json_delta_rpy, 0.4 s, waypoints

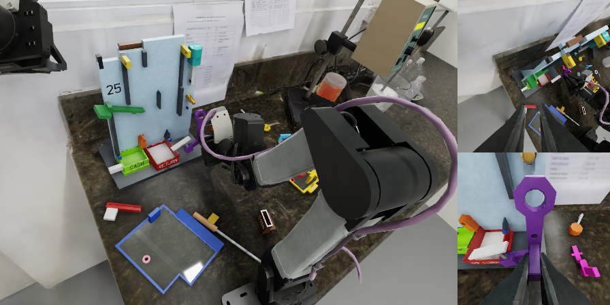R 388 -228 96, 86 16 -48, 18 -98 -2, 12. L 384 57 341, 46 -43 -78, -32 -90 30, 17. Camera -34 6 597, 54 -41 -74, -41 -89 20

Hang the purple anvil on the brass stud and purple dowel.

{"right": {"position": {"x": 18.4, "y": 4.6, "z": 16.6}, "rotation": {"roll": -0.2, "pitch": -4.8, "yaw": 1.0}, "grip": 0.00}, "left": {"position": {"x": 0.0, "y": 0.1, "z": 0.3}, "rotation": {"roll": 0.1, "pitch": -0.1, "yaw": -0.1}, "grip": 0.18}}
